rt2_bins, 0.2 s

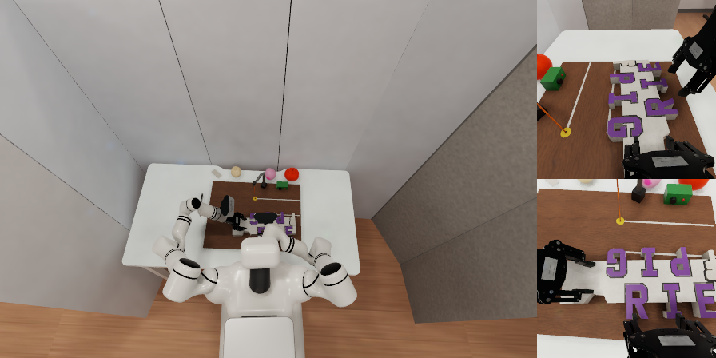R 274 -17 101, 30 2 -95, 5 -100 -1, 62. L 339 104 83, 3 -64 -77, -100 -5 0, 45. Camera -140 -18 1452, 48 0 -88, 3 -100 1

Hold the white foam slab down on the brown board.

0 122 132 127 127 134 127 0 129 128 129 128 128 129 74
